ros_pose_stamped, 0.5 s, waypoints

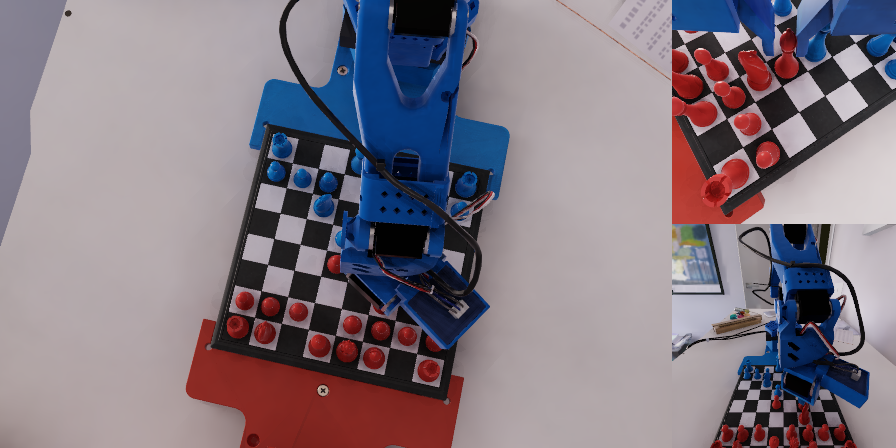R 208 23 32, 0 0 -100, -81 58 0, 10. Camera 329 11 701, -23 -5 -97, -20 98 0
pose: {position: {x: 0.2079, y: 0.0226, z: 0.0315}, orientation: {x: -0.457, y: 0.890, z: 0.001, w: 0.003}}
gripper: {position: 0.0095}

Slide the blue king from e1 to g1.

pose: {position: {x: 0.1801, y: 0.0110, z: 0.0595}, orientation: {x: -0.455, y: 0.891, z: 0.002, w: -0.001}}
gripper: {position: 0.0145}
